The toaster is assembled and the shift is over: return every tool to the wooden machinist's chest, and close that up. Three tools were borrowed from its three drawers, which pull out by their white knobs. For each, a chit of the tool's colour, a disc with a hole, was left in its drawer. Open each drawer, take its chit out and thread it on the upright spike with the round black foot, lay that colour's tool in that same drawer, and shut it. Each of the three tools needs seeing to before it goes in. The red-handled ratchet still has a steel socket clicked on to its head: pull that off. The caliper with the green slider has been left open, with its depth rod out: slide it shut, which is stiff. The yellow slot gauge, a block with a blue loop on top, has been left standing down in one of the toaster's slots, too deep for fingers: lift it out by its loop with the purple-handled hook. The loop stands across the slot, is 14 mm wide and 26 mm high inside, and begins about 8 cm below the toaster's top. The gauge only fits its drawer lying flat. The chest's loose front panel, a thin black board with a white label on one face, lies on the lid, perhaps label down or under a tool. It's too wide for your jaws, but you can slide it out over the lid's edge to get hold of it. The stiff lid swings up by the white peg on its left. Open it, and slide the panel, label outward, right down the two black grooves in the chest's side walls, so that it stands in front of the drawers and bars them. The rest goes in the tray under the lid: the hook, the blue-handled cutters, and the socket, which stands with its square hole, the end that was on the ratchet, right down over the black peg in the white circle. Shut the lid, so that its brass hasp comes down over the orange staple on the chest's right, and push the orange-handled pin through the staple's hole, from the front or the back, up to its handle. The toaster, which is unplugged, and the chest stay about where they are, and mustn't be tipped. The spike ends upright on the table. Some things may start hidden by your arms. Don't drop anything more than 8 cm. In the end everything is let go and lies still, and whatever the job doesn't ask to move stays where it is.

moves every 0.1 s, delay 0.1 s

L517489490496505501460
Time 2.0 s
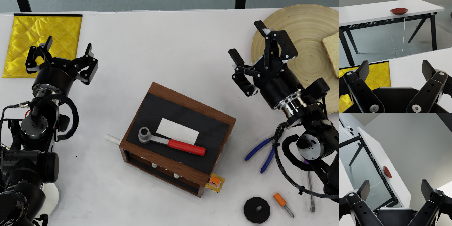C571 R536730375454499589547415523088e596702270 L450765384520534592403496523088e440704270

L535478481493509502460
L533474470493510503460e443495480
L523476465495508504474e452494481
L516480466496506503486
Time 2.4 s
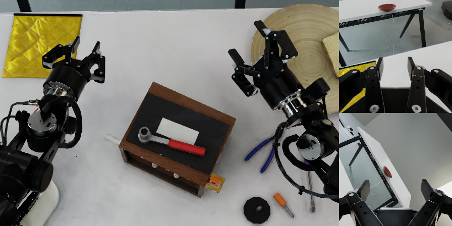C571 R536730375454499589547415523088e596702270 L461758377528541587405496532039e427703266

L506490480498503502495
L505492481499503501500
L509491473498504502500
L512488469497504502500
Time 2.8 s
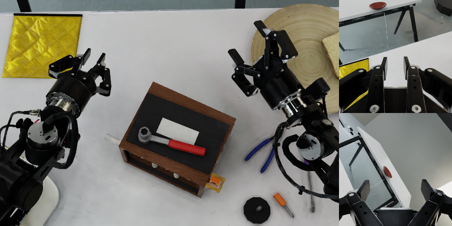C571 R536730375454499589547415523088e596702270 L466753366532545583408495538030e418702261

L506492481
L506493480499502501500
L508493471499503501500
L511492466498504501500
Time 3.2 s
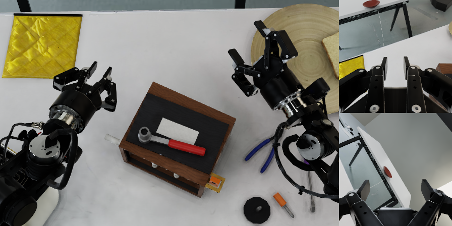C571 R536730375454499589547415523088e596702270 L471749356534548581409494542030e413700257

L504496479
L504497479500502501500
L506497470499503501500
L509499463498504500500
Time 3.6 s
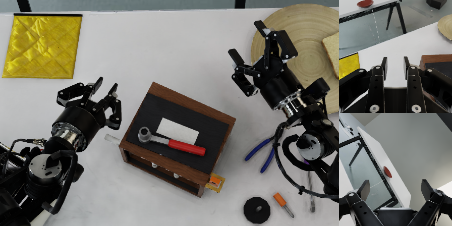C571 R536730375454499589547415523088e596702270 L474747346537549579411494546030e409700252

L504500478e495506486
L504505477499502500500e497509484
L508509468499503499500
L508511462498503499500
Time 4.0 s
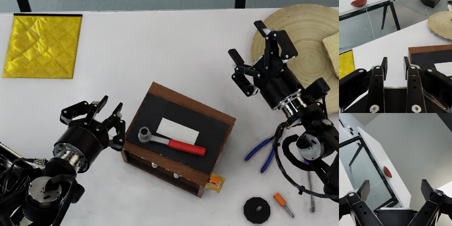C571 R536730375454499589547415523088e596702270 L478747333541550576414495550030e406701246

L503507477
L504510478499502499500
L505514473e499511478
L506520467498503499500e500513473
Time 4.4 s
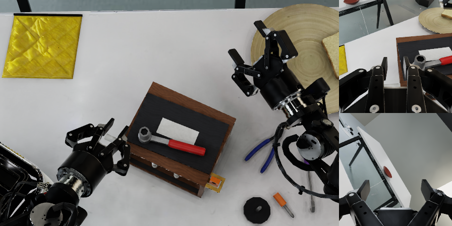C571 R536730375454499589547415523088e596702270 L480750323543549576415494552030e404703240

L506516476497502498500
L506518480498502498500
L509522478500503498500
L508527476498503498500
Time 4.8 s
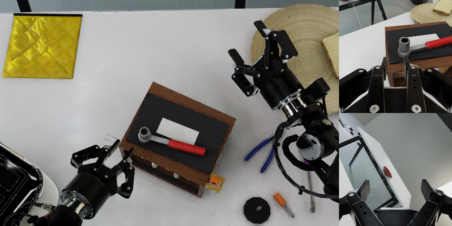C571 R536730375454499589547415523088e596702270 L483758313548549573417497556030e405707233

L505518484e504509484
L506515492499502499500e507511488
L510518493
L509517495500501499500
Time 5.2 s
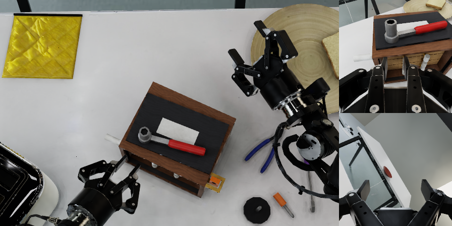C571 R536730375454499589547415523088e596702270 L486765309550549571419499558030e406710228

L508512497500502498500
L506511497
L504508498
L505506498
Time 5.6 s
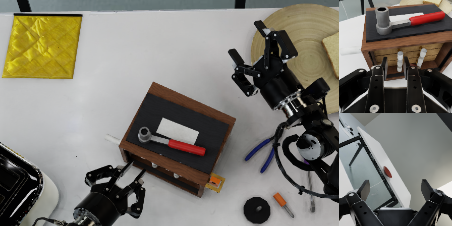C571 R536730375454499589547415523088e596702270 L488768308552548570420500560030e408712228

L504506498500501499500
L504507498
L503507498
L503505498500501500500
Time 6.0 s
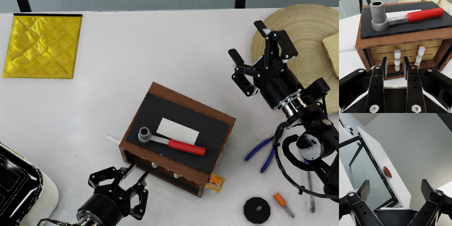C571 R536730375454499589547415523088e596702270 L490771308553548570420501560030e409713228

L502503499
hold
hold
hold
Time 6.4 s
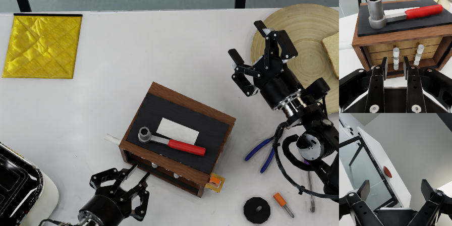C571 R536730375454499589547415523088e596702270 L490772307554548569421501561030e411714229

L506504507
L510508513
L512507514
L511505511
L507502506
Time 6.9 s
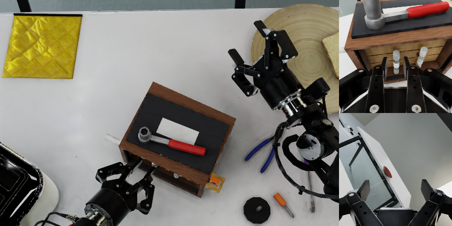C571 R536730375454499589547415523088e596702270 L494775312554548569421501561030e414716232

L505502505
L504504506
L505503506
L505502505
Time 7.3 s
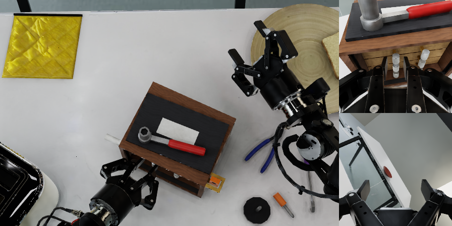C571 R536730375454499589547415523088e596702270 L495776314554548569421501561030e416717234

L505502505
L504503505
L504502505
L503501503
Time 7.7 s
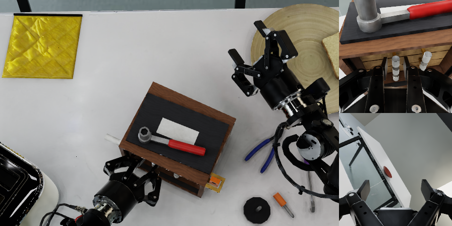C571 R536730375454499589547415523088e596702270 L496777316554548569421501561030e418718235

L502500501
hold
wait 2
L500500500500501500493
L500500500500501500493
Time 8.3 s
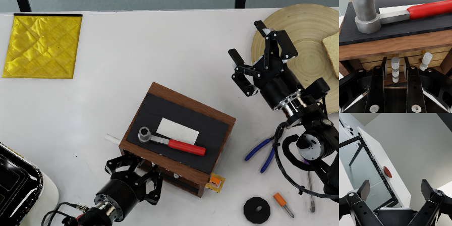C571 R536730375454499589547415523088e596702270 L497777316555548569421501562028e418718235

L499500501500500500487
L499500500500500500487
L499500500500500500488
L500500500500500500491
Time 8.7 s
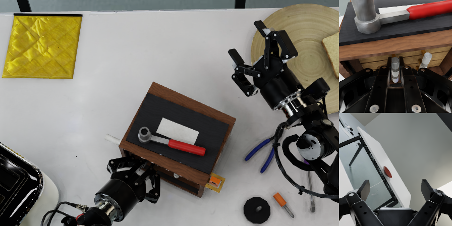C571 R536730375454499589547415523088e596702270 L497778316554548569421501562014e418718235

L500500500500500500492
L500500500500500500495
L500500500500500500495
hold
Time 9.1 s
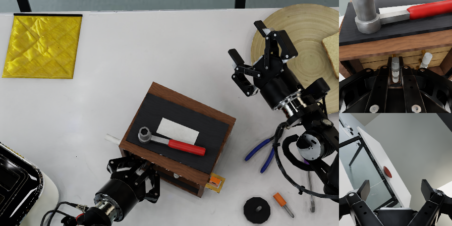C571 R536730375454499589547415523088e596702270 L497778316554548569421501561013e418718235

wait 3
L494500488
L488500475
L484500469
L484500468
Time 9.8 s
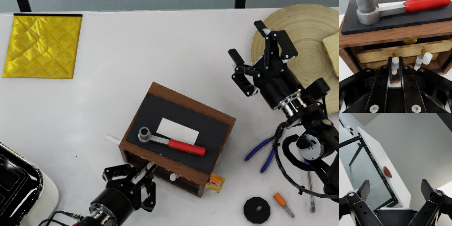C571 R536730375454499589547415523088e596702270 L494778310554548569421501562013e415717231

L485500471
L488500475
L490500480
L494500488
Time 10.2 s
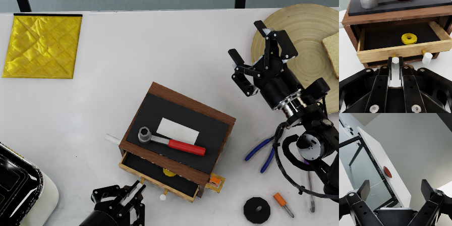C571 R536730375454499589547415523088e596702270 L489778300554548569421501562013e409713224

L495500490
L495500490
L495500490
L496500492
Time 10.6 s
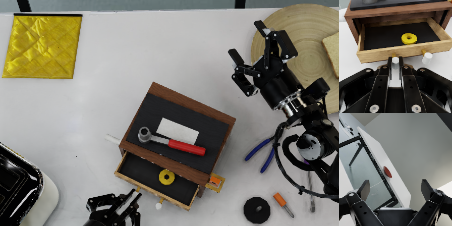C571 R536730375454499589547415523088e596702270 L487778295554548569421501562013e407711221

L497500493
L497500493
L497500493
L497500493
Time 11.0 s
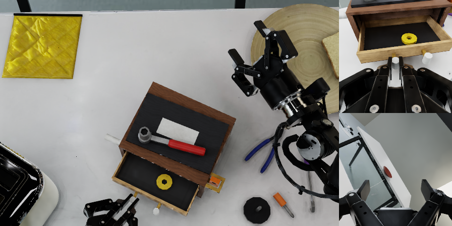C571 R536730375454499589547415523088e596702270 L486778293554548569421501562013e406710219

L497500495
L499500497e500500493
Le501501494
hold
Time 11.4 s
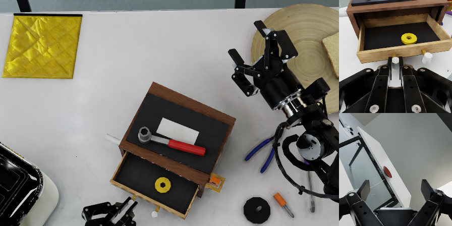C571 R536730375454499589547415523088e596702270 L485778292555548569421501562013e406710218

hold
hold
L500500499500500500519
L500500500500500500519
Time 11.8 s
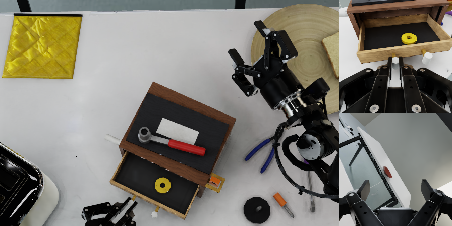C571 R536730375454499589547415523088e596702270 L485777291554548569421501562018e406710217

L500500500500500500513
hold
hold
hold
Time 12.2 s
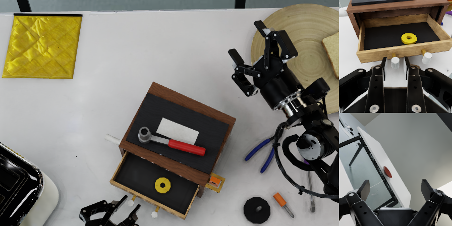C571 R536730375454499589547415523088e596702270 L485778291554548569421501562031e406710217

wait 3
L494492492
L488483484
L489490488
L494499495
L498500499
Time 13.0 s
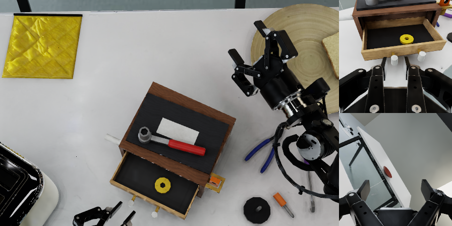C571 R536730375454499589547415523088e596702270 L483773287555548569421501562031e403706215

L499500500
hold
hold
L506491505498506502516
L513482510495513505516
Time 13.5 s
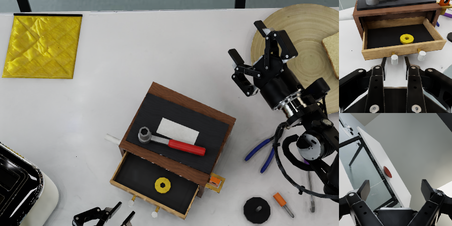C571 R536730375454499589547415523088e596702270 L483773287555549567422501563034e402705216

L519477517496515506510
L521481519497515506500
L522487518496514506500
L521491518497512506500
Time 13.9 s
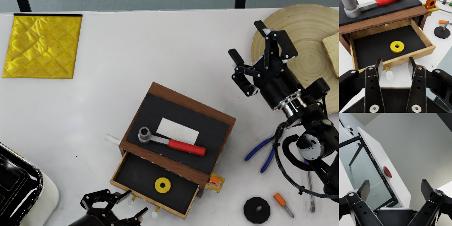C571 R536730375454499589547415523088e596702270 L489768291562560550436502577047e401703227

L517493515498509504500
L513497513499506503500
L511500510499505503500
L511501507498504503500
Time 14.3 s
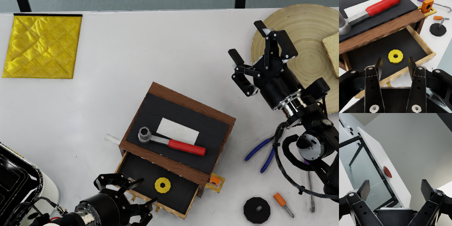C571 R536730375454499589547415523088e596702270 L494767296563567539446502584047e404703238

L509500506499503502500e505495521
L508500505499503501500e504492520
L504498511501503502500
L505500508500503502500
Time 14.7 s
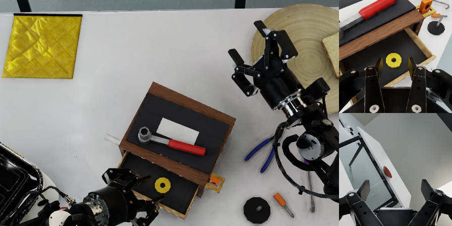C571 R536730375454499589547415523088e596702270 L496768297563569535449502586047e406702244

L507501504499503502500
L505500503e503493515
L504499501e501492511
L500496506
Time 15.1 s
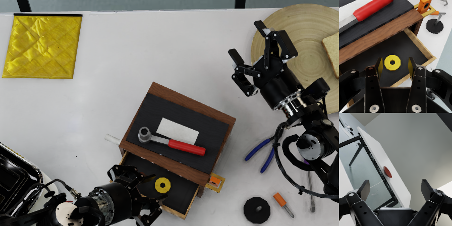C571 R536730375454499589547415523088e596702270 L498769298562571532452503587047e407701249

L499498503
L499500501
hold
hold
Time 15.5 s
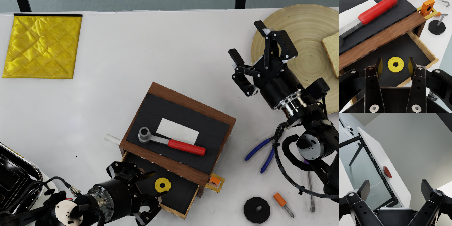C571 R536730375454499589547415523088e596702270 L498768299562571533452502587047e407700250

hold
L503507501
L505513502
L507512502
L506510501e506501507
L505509501e505498508
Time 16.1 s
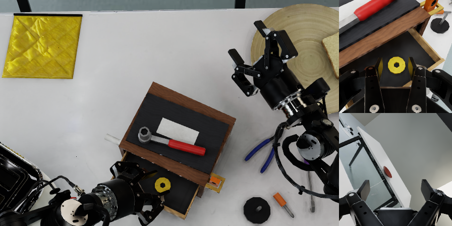C571 R536730375454499589547415523088e596702270 L499773300562571533452502587047e409702251

L503503505
L503503504
L503505501
L503506501
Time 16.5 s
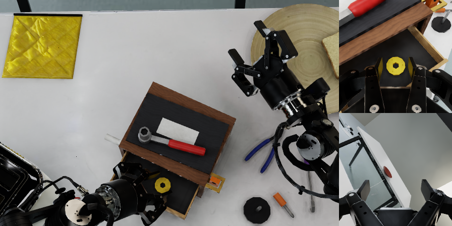C571 R536730375454499589547415523088e596702270 L500775301562571533451502587047e411702253

L503506501
L502504500
L502501499
L501501499
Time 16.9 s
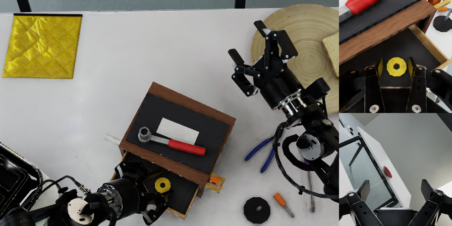C571 R536730375454499589547415523088e596702270 L501777301562571533452502587047e412703253

hold
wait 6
L500500500500501500460
L500500500500501500460
L499499501500500500466
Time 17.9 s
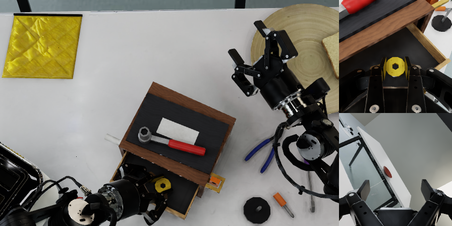C571 R536730375454499589547415523088e596702270 L501777301563571532452502588033e412703253

L499499501500500500467
L500499501500500500467
L500499501500500500467
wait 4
R501501495501496494460 L500485497
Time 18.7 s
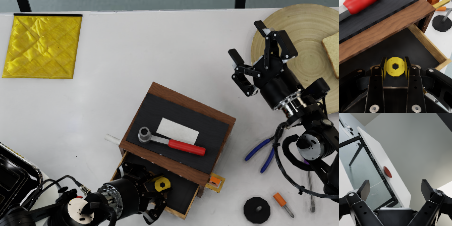C571 R536730375454499589547415523088e596702270 L501777301562571532452502588033e411702253

R501503491502492487460 L499470495
R504501495501494490472 L499477498
R503499496501495492490 L501478497500504499490
R502501493502494490500 L504471494499506498490e493477511
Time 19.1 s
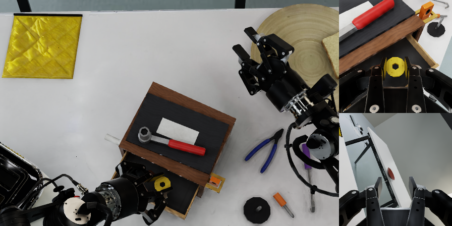C571 R536732372446504584532409525049e599698270 L501767299564571530454504589033e409698254

R503501493502494490500 L505466496500506498490e493473513
R503501493501494490500 L511471510502504499490
R502500493501494490500 L519478521502504500490
R503499493502493490500 L524481523501504499490
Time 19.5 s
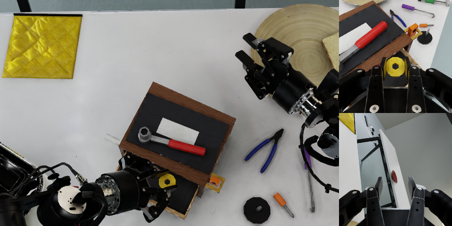C571 R536734369440510579518405526048e601695270 L505757300567570526459505591033e408692259

R502499495501496494500 L518486516501503499490e513484521
R503500497501497493500 L518490516e516483522
R502502493501494491500 L521487527503502500490
R503500493502493490500 L526487529503503500490
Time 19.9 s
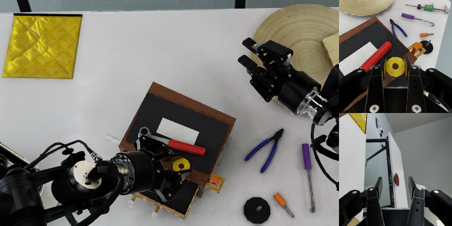C571 R537735365435517574503403525048e603691269 L513752309568569523463505593033e416687268

R503500496501496493500 L519493517
R503499497501496494500 L520495517e521487517
R502501493501494491500 L523498521501502500490e528484519
R504501493502494490500 L528490531503503501490
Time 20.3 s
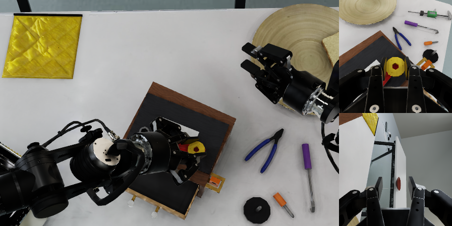C571 R538736362432524569489403523048e604688269 L520751318568569523465504594033e424684275

R503499496501496494500 L521493519
R502500495501495492500 L517508513
R503501491502492487500 L517523514500502502490
R503499493502494490500 L514520511e527501507
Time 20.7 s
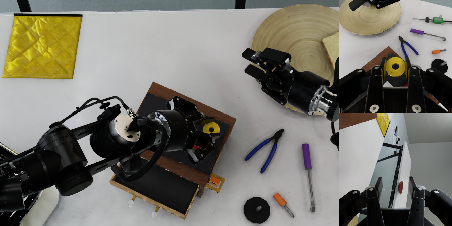C571 R539738358429532563474405519048e605685269 L527754326567571522467502594033e434682279

R504499493502494490500 L510516503e517501503
R504503489501491486500 L505516502
R505501489502490485500 L501513499
R505499489502490485500 L501506497
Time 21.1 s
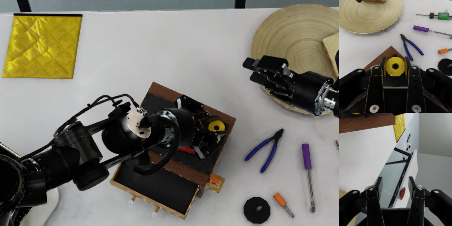C571 R540740354429544555455412512048e606679269 L529759327567571521468502595033e440683280

R505500489502490485500 L501502499
R505500489502489484500
R505501489502489484500
R505499490503490485500
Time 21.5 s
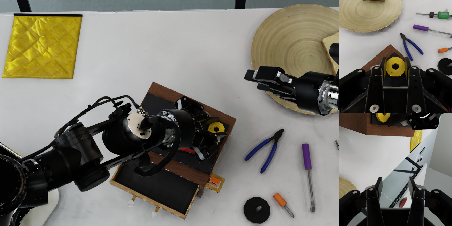C571 R543742349432557547437423503048e606674269 L529759327567571521468502595033e440684280

R505500489502490485500
R505500488502489485500
R505500489502489485500
R506500489502489485500
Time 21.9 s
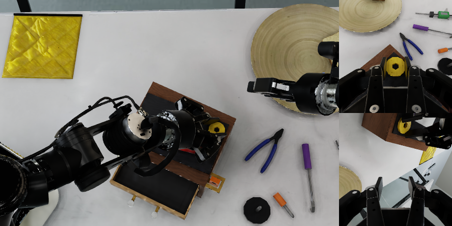C571 R547744343441572538420441488048e605669269 L529760327567571521468502595033e440684280

R506500489502489485500
R506500489502489485500
R506500489501489485500
R505500489501489485500
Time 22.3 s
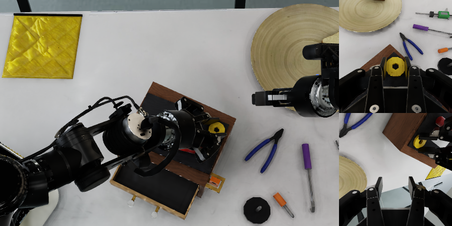C571 R551745338453583531412461473048e604664270 L529760327567571521468502595033e440684280

R504501489502488485500
R505501489502488485500e491482503
R502500494501493492500e491484503
R501497496501494493500
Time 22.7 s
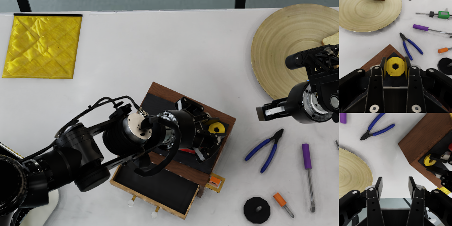C571 R554746334465590527411478460048e601659270 L529760327567571521468502595033e440684280

R504499494501493490500
R503500493501492491500
R501500496501495495500
R501500496500496495500e491488502
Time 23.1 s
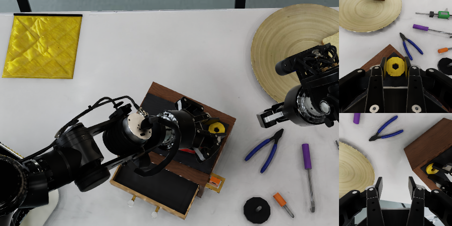C571 R556746332473593526413488452048e599656271 L529760327567571521468502595033e440684280

R503500496500495493500e489485503
R501498496501494493500
R502499495501494493500
R502500497500496495500 Le501495502
